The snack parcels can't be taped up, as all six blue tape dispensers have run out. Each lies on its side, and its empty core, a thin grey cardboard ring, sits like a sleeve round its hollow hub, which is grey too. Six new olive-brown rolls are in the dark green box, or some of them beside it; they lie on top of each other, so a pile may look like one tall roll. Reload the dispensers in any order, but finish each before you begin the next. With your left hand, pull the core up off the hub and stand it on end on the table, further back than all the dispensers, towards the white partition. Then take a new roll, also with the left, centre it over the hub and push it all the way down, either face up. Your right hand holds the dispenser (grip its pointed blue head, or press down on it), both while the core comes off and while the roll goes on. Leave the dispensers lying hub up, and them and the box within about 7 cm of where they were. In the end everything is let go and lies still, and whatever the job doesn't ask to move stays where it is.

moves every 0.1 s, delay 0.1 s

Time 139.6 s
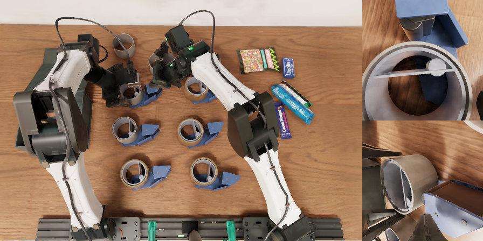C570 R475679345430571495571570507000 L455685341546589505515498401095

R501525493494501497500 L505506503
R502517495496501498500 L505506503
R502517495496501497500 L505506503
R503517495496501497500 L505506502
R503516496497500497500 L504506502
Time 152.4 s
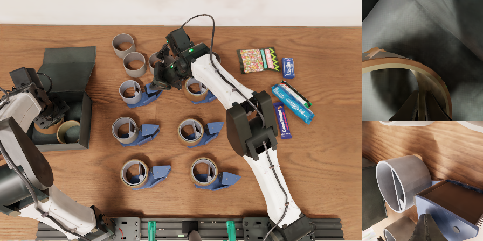C570 R475681345429570494570572504000 L395688320477595518570504571017

R503514496498500496500 L491464500505501502525
R502514497498500497500 L488461501506501502540
R502514497499500497500 L486462500505501502531
R502514497499500497500 L487469501504500502539
R503514496498500496500 L490474502504500502526
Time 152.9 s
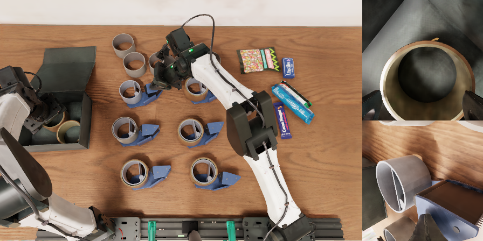C570 R475681345429570494570572504000 L392680317477595519570502572083

R503514496498500496500 L493479505504500502512
R502514497499500497500 L494481507503500502500
R502514497499500497500 L495483507503500502500
R503514496498500496500 L494483508504500503500
R503514496498500496500 L495485507503500503500
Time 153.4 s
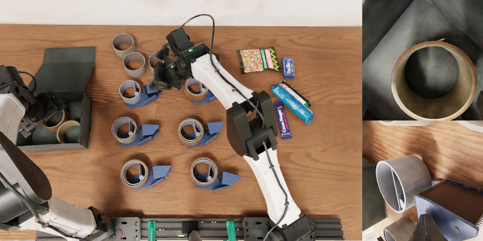C570 R475681345429570494570572504000 L392678316477596519569502572095

R502514497499500497500 L495485507503500503500
R502514497499500497500 L495486506503500502500
R503514496498500496500 L497490504
R503514496498500496500 L499495501
R502514497499500497500 L499500500
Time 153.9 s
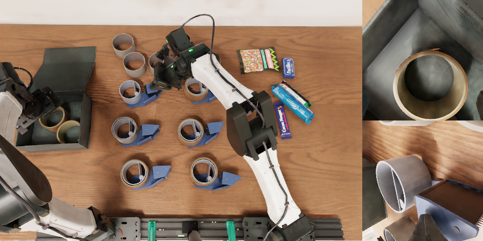C570 R475681345429570493570572504000 L391674318475594522570501572095

R502514497499500497500
R503514496498500496500
R503514496498500496500
R502514497499500497500
R502514497499500497500 L506513499498500499500
R503514496498500496500 L512526497496500498500
R503514496498500496500 L510526499497500498500
R502514497499500497500 L509526498497500498500
R502514497499500497500 L509523499497500498500
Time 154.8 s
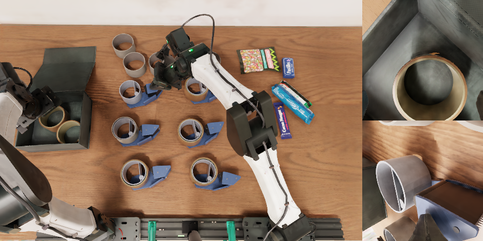C570 R475681345429570493570572504000 L390674319474593525570500572095

R503514496498500496500 L509523498497500498500
R503515496498500496500 L510524496496500497500
R502514497499500497500 L511524494495500497500
R502514497498500497500 L511524494495500497500
R503514496498500496500 L511524494495500497500
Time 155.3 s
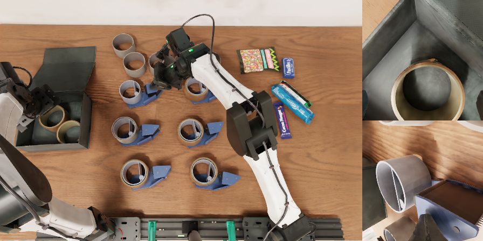C570 R475681345429570493570572504000 L389674320473593526570500572095

R502514496498500496500 L511524494495500497500
R502514497499500497500 L509519495495499497500
R502514497499500497500 L505511497497499498500
R502514496498500496500 L501504499
R503515496498500496500 L500501498
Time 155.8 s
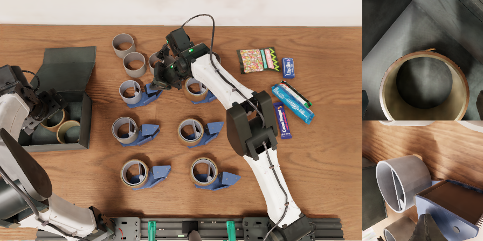C570 R475681345429570493570572504000 L392680319476594523570501572095

R502514497499500497500
R502514497499500497500
R503514496498500496500
R503515496498500496500
R502514497499500497500
R502514497499500497500 L500504499
R503514496498500496500 L499507500500500501500
R503515496498500496500 L500511501
R502514497499500497500 L499512502
R502514497499500497500 L500513502
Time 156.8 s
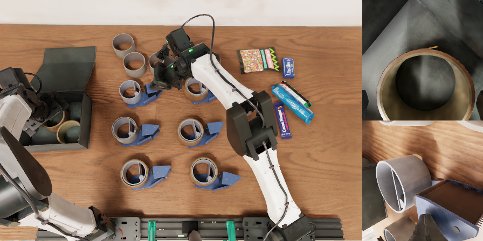C570 R475681345429570493570572504000 L392684319476595522569501572095

R503515496498500496500 L500513501
R503515496498500496500 L501512501
R502514497498500496500 L501511501
R502514497499500497500 L500506502
R502514497499500497500 L499502502
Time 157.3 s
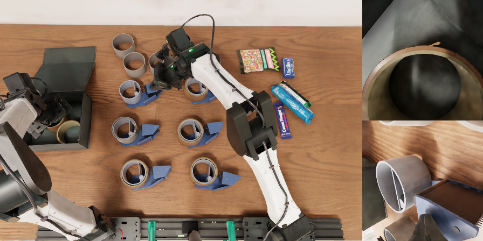C570 R475681345429570493570572504000 L393689318476595521569501572095

R503514496498500496500 L499499503
R503514496498500496500 L499499503
R502514497499500497500 L499499503
R502514497499500497500
R503514496498500496500
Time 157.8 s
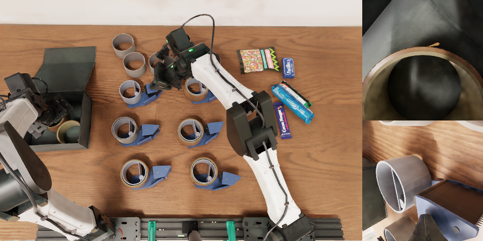C570 R475681345429570493570572504000 L393688319475594522569501572095

R503514496498500496500
R502514497499500497500
R502514497499500497500
R503514496498500496500
R503514496498500496500
R502514497499500497500
R502514497499500497500 L499497501500500500474
R503514496498500496500 L498495502501500500474
R503514496498500496500 L495487506503500501483
R502514497499500497500 L493480509504500502483
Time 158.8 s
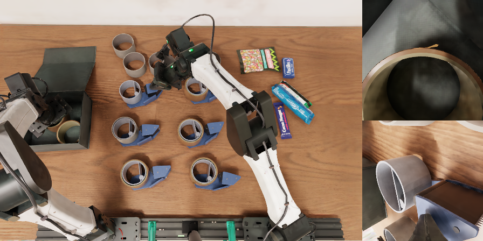C570 R475681345429570493570572504000 L393688319475594522569501572086

R502514497499500497500 L493471508504500502483
R503514496498500496500 L493462507503500501490
R503515496498500496500 L491448509504500502490
R502514497499500497500 L489436512506500503490
R502514497499500497500 L487429514508500504490
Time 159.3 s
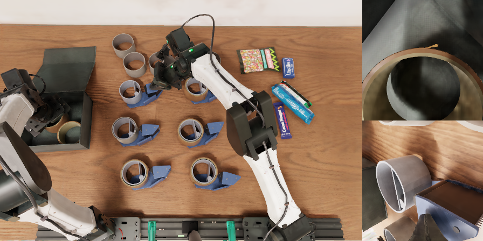C570 R475681345429570493570572504000 L393682317478596516569504572086

R503515496498500496500 L487426515510501504490
R503514496498500496500 L494430517510500505490
R502514496499500496500 L503435518509500505490
R502514497499500497500 L517452516507507504490
R502514497499500496500 L530467515506515503490
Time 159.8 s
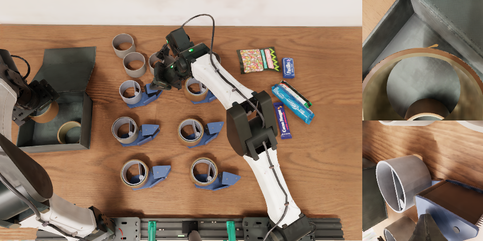C570 R475681345429570493570572504000 L394666321477595519570503571086

R503514496498500496500 L531473515507528504490
R503514496498500496500 L528475514509539504490
R502514497499500497500 L532478513509549504490
R502514497499500497500 L540480513507555505490
R503514497498500496500 L551481514507559505490
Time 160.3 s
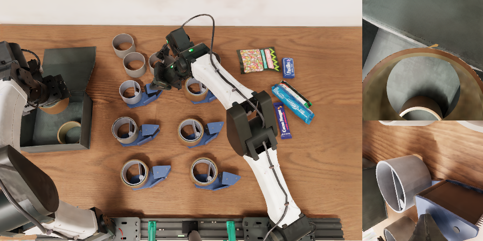C570 R475681345429570493570572504000 L405662326484593532593504536086

R503513497498500496500 L557481516508561505490
R503511498499500497500 L559479519509561505490
R503511499499501497500 L559478521509561504490
R503510499499501497500 L560478520509561504490
R504510498499501497500 L559477522510561504490
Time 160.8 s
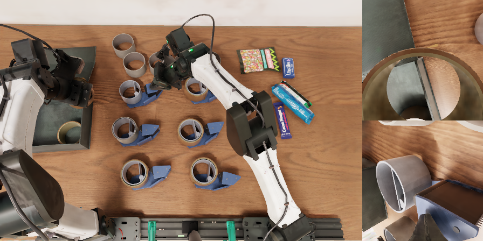C570 R475681345429570493570572504000 L426661331507593537593507465086

R505510497498501496500 L557481522511561503490
R505510496498501496500 L555484519510561502490
R505513497498501496500 L543486517510559503490
R506517497497501495500 L534487516511557504490
R506516496497501495500 L527488517511548503490
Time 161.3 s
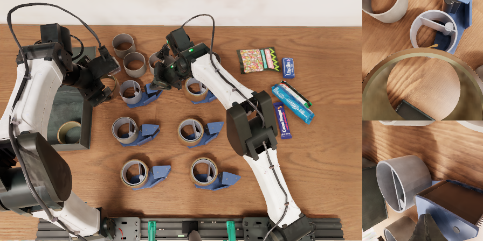C570 R475681345429570493570572504000 L443661336527593525547510412086

R506516497497501495500 L526490518511540502490
R506516497497501495500 L532505517509525498490
R506516497498501495500 L538520513506513495490
R506516497498501495500 L531524505502506494490
R506516497497501495500 L520525494496503493490
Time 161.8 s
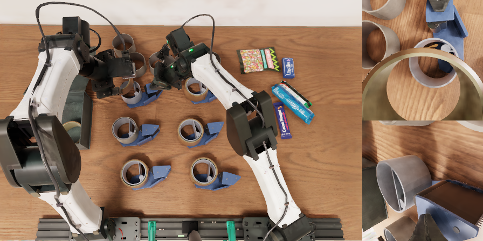C570 R475681345429570493570572504000 L454668342531592524517519403086

R506516497497501495500 L509512495497501494490
R506516497498501495500 L506501499500500494490
R506516497498501495500 L506495500501500494490
R506516497497501495500 L506494500501501494490
R506516497497501495500 L506493500501501494490
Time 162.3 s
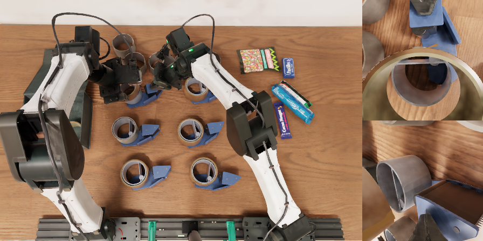C570 R475681345429570493570572504000 L455672341531593521517516403086

R506516497498501495500 L506493501501501494490
R506516497498501495500 L504494501501501495490
R506516497498501495500 L503495501501500497490
R506516497497501495500 L502496501
R506516497497501495500 L500496501
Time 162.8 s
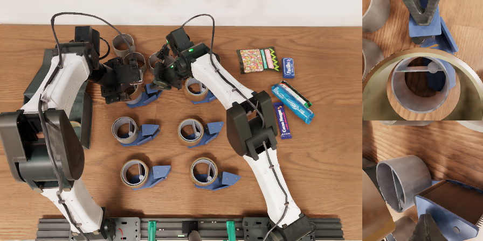C570 R475681345429570493570572504000 L457671341536591521517515403086

R506516497498501495500 L499497501
R506516497498501495500 L499497501
R506516497498501495500 L499497501
R506516497497501495500 L499497501
R506516497497501495500 L499497501
R506516497498501495500 L499497501
R506516497498501495500 L499497501
R506516497498501495500 L499497501
R506516497498501495500 L499497501
R506516497497501495500 L498505500502500501490
R506516497497501495500 L498513500504500502490
R506516497498501495500 L498516499502500502490
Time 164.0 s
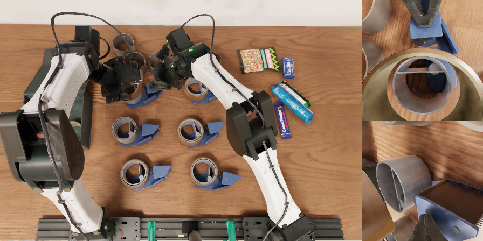C570 R475681345429570493570572504000 L457672342536590524517519403086

R506516497498501495500 L498515495
R506516497498501495500 L498509497
R506516497498501495500 L498509497
R506516497498501495500 L498509496
R506516497498501495500 L498509496
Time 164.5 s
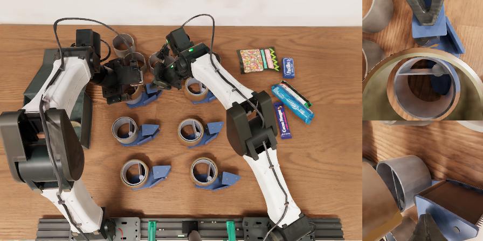C570 R475681345429570493570572504000 L457674342536590524517519403086

R506516497498501495500 L498509496
R506516497497501495500 L498507497
R506516497498501495500 L498505498
R506516497498501495500 L499504499
R506516497498501495500 L500503499
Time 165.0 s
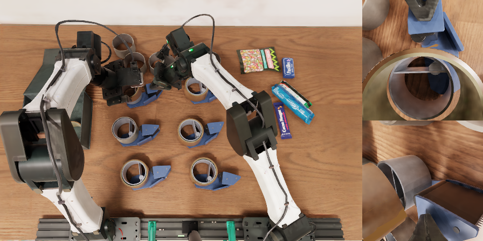C570 R475681345429570493570572504000 L456675341535591523517518403086

R506516497497501495500
R506516497497501495500
R506516497498501495500
R506516497498501495500
R506516497498501495500 L503505502501500499490
R506516497498501495500 L506509505502500499490
R506516497498501495500 L506511504501500498490
R506516497498501495500 L506512503500499497490
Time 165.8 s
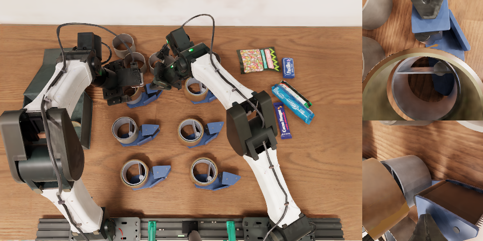C570 R475681345429570493570572504000 L456677342534590526517522404086

R506516497498501495500 L504510505496499499490
R506516497497501495500 L502508507493499500490
R506516497498501495500 L502508508490499501490
R506516497498501495500 L502509507489499501490
R506516497498501495500 L503514507488499502490
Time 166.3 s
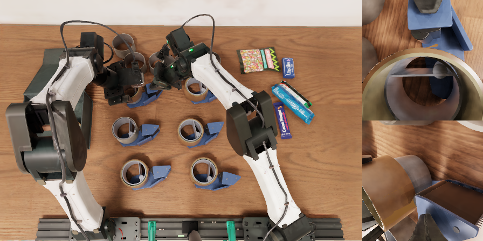C570 R475681345429570493570572504000 L456680343534592517518512402086

R506516497498501495500 L503517508488500502490
R506516497498501495500 L503521505492500502490
R506516497498501495500 L502523502496500501490
R506516497498501495500 L501512500
R506516497498501495500 L500505499
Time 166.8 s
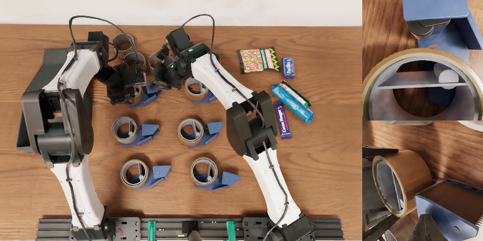C570 R475681345428570493569572504000 L456687344533594508517502402086

R506516497498501495500 L500504499
R506516497498501495500 L500504499
R506516497498501495500 L500504499
R506516497498501495500 L500504499
R506516497498501495500 L500504499
R506516497498501495500 L500503500
R506516497498501495500
R506516497498501495500 L500500502
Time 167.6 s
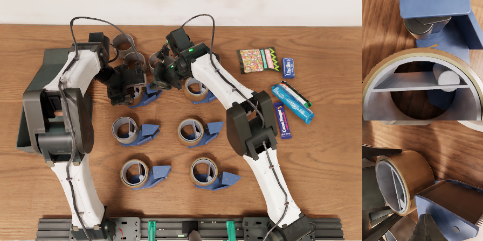C570 R475681345428570493569572504000 L456688343533594506517501402086

R506516497498501495500 L500500502
R506516497498501495500 L500500502
R506516497498501495500
R506516497498501495500
R506516497498501495500
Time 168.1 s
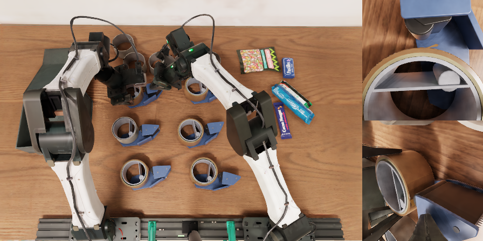C570 R475681345428570493569572504000 L456688343533594506517500401086

R503508497499500497500 L500497501501500500514
R501500498500500499500 L500495503502500500510
R499491498501499501500 L501488506503500500508
R497482499502498503500 L502481509505500500500
R506471499502498503500 L502472507504500500500
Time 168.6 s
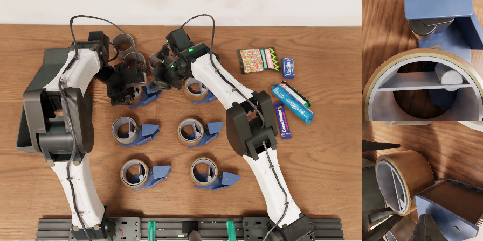C570 R475681345428570493569572504000 L456686345533594507517502402095

R515459500503497502500 L503466503
R520450503505497503500 L504457505503500500500
R521441511509498505500 L504452507504500500500
R514444505511501505500 L500455507507501500500
R506447497513502504500 L495462504508502500500
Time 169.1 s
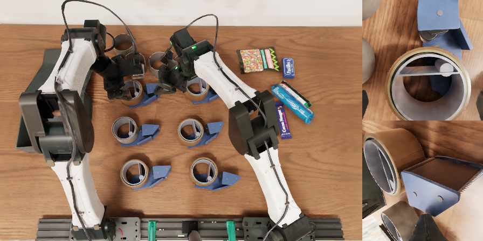C570 R481681340432572485573568498000 L456676346533594506518501402095

R499444476513506504500 L494472483505504497500
R492435461513509507500 L495474468506506494500
R487428443511510508500 L490474444504509491500
R484428435509511509500 L485475431504512488500
R488442442507509508500 L480479429504514489500
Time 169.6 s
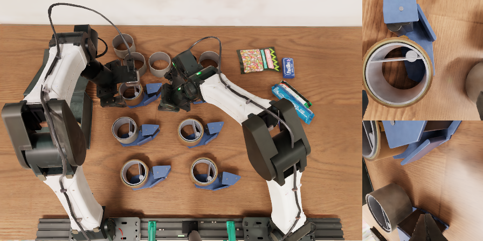C570 R482679319434575496575566497000 L452672330538592502512497401095

R492454453504508507500 L479484431505515491500
R494461477504506507500 L487494447504511493500
R495460497506505508500 L494503461504507494500
R493455510508503510500 L501506477504505495500
R491450511509501511500 L503506487504503496500
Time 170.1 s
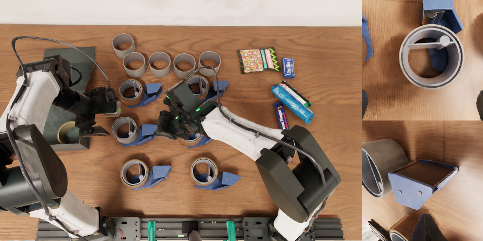C570 R482681304437578497577562490000 L445673309545589495503494400095

R490448511509500512500 L504499494505502497500
R490448511510499512500 L504495495505501497500
R490448511510499512500 L503493495504501497500
R491453509509499510500 L503492496504501498500
R493463507506499508500 L503492496504501498500
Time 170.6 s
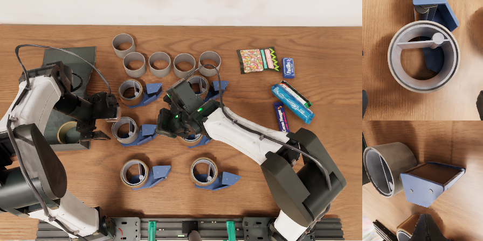C570 R481674305433575501574566492000 L445674309545589495501494400095

R495474506504499506500 L503492497504500498500
R496483505503500504500 L502493497504500498500
R497490504502500503500 L501496499502500498500
R498494502
R499497501
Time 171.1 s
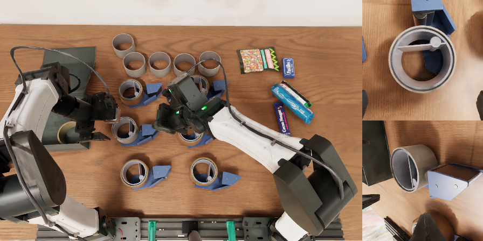C570 R480669306430571503571570495000 L446672308547589499501498400095

R500498501
R500498501
hold
hold
hold
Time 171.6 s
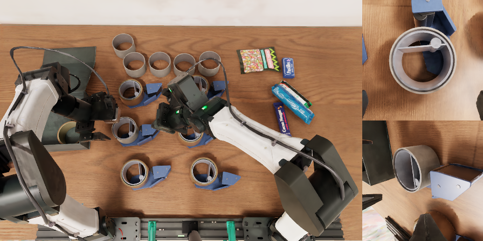C570 R480668306429571503570571495000 L446672308547588499501498400095

hold
R490509503501501500500 L499515500
R480518507502502500500 L499529500498500500500
R478531505 L500536497497500500500
R481549501497500495500 L501539495495500499500
R492560494494500493500 L502534494495500499500
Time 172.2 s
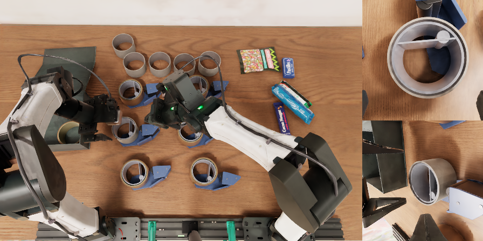C570 R473670310426566507566575498000 L446682309546589500501499400095

R500558492494500492500 L502531494495499500500
R507548488493501491500 L514518496496499500500
R511545483491500489500 L525507497497498500500
R511540483492500490500 L529502498498499500500
R509538484493500491500 L529499497499500500500
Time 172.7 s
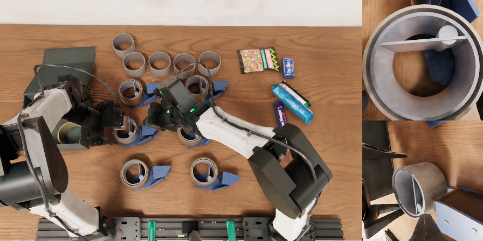C570 R472676311427568506568573496000 L450688308546589498501497400095

R508536485494500492500 L519496499
R508536485494500492500 L511496500
R508536485494500492500 L506497501
R508535486494500492500 L505497501
R507529489495500493500 L505497501
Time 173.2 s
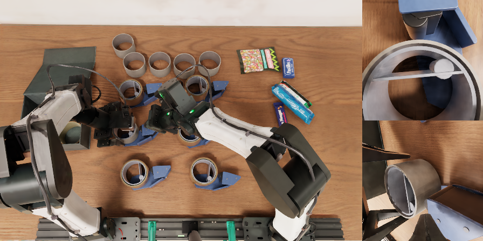C570 R473681308430571504571571494000 L453687307546589498501497400095

R505516494497500496500 L505497501
R504514494497500497500 L505497501
R504514494497500497500 L503498500
R504514494497500496500
R504515494497500496500
